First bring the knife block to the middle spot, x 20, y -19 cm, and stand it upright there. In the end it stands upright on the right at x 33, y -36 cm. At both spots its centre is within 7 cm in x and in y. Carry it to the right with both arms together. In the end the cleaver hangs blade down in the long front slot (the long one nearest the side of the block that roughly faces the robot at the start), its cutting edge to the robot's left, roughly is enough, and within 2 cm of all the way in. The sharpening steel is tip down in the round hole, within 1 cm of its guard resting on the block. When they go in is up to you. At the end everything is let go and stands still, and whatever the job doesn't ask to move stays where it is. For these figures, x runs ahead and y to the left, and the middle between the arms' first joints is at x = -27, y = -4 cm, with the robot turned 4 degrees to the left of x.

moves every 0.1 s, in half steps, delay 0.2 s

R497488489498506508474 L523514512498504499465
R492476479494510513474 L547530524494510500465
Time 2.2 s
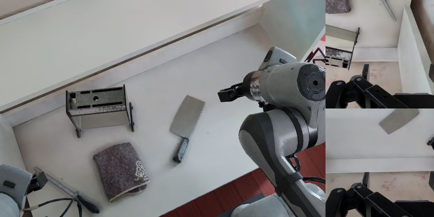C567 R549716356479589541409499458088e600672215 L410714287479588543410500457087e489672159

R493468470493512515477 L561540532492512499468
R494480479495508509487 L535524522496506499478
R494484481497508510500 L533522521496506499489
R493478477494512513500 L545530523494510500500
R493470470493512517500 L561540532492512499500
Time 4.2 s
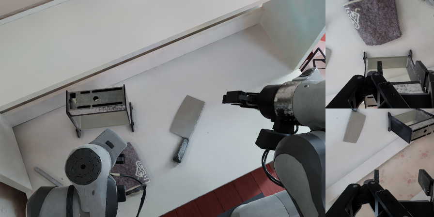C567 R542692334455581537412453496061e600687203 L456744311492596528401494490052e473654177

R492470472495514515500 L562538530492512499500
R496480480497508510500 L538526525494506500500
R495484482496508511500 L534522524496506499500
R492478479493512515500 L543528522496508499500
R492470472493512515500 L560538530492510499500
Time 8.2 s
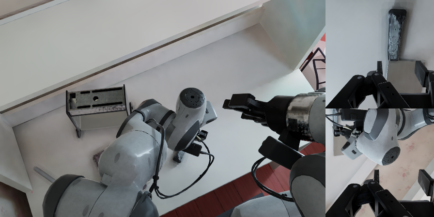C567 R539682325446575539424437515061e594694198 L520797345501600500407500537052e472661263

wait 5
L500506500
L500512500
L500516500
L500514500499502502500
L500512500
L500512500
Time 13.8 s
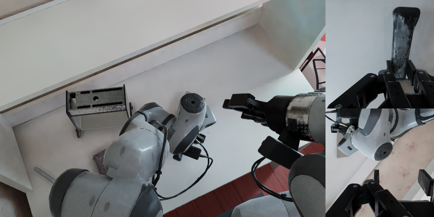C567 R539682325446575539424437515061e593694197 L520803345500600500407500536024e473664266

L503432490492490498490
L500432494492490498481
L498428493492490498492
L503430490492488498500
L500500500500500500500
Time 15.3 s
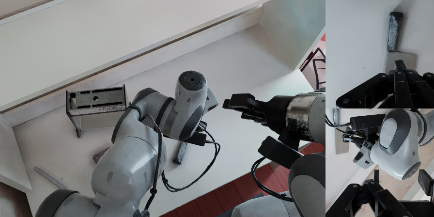C567 R539682325446575539424437515061e593694197 L520780344501600494403503526000e471656255

hold
L499524497502502501540
L499546497504504501540
L498564499506506502540
L497562501506504502540
L495554503506504502530
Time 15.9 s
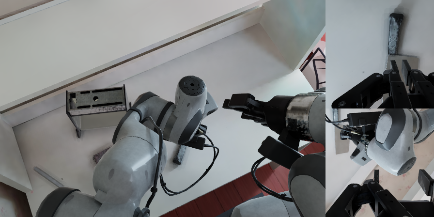C567 R539682325446575539424437515061e593694197 L520786343501600495404502528017e472657256

L496554501506504502521
L497556501504502501511
L499554502
L499532504
L498526506
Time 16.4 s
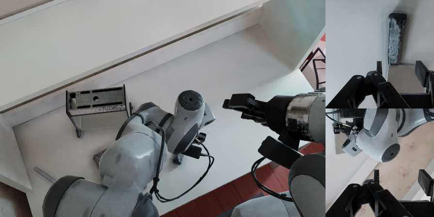C567 R539682325446575539424437515061e593694197 L519800342500600498405501531053e473661263

L501526504
L501536504
L501526504
L498514506
L501512504
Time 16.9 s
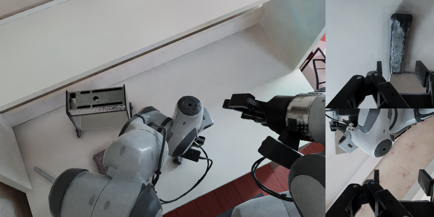C567 R539682325446575539424437515061e593694197 L519808342500600498405501531053e473665267

L501518504
L501518504
L499514504
L499514504
L501516504
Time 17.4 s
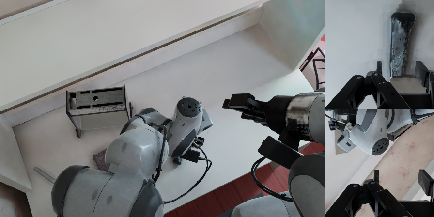C567 R539682325446575539424437515061e593694197 L519811342500600499405501531053e474667269

L501510504
L501504504
hold
hold
hold
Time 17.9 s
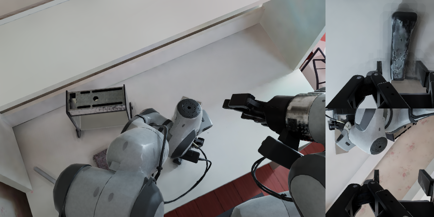C567 R539682325446575539424437515061e593694197 L519813342500600499405501531053e474668270

L499506504504502501500
L500512506504504501500
L501514504
L501508503
hold
hold
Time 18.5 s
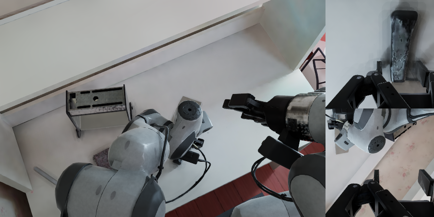C567 R539682325446575539424437515061e593694197 L519815343500600500406500533053e475669271

hold
hold
L497500501500500500460
L498500499500500500460
L500500500500500500460
L500500500500500500461
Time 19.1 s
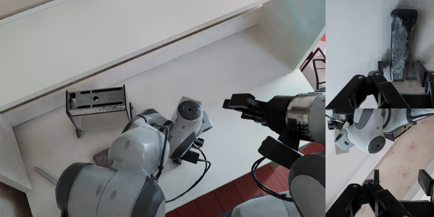C567 R539682325446575539424437515061e593694197 L519815343500600500406499533045e475669271

L500500500500500500471
L501502498500500500475
L501502498500500500475
L500502500500500500475
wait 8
L500494500
L500488500
L498476499
L500466500
L502460501
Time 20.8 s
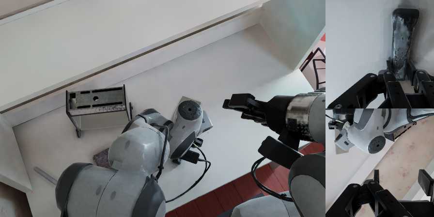C567 R539682325446575539424437515061e593694197 L519814343499600501406499533024e475668271

L503464499
L500476500
L500486500
L502494501
L504494501
